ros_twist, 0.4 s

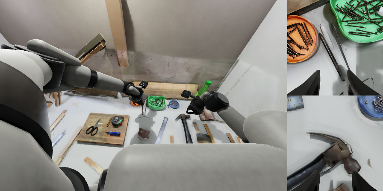R 421 -223 109, 20 25 -95, 79 -62 1, 34. L 495 77 116, 43 -24 -87, -48 -87 0, 29. Base. Camera 65 62 612, 70 0 -72, 0 -100 0

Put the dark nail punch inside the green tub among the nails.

right_twist: {linear: {x: 0.000, y: 0.000, z: 0.000}, angular: {x: 0.00, y: 0.00, z: 0.00}}
right_gripper: {position: 0.035}
left_twist: {linear: {x: 0.020, y: 0.011, z: -0.105}, angular: {x: 0.06, y: 0.10, z: 0.40}}
left_gripper: {position: 0.030}
cmd_vel: {linear: {x: 0.000, y: 0.000}, angular: {z: 0.000}}
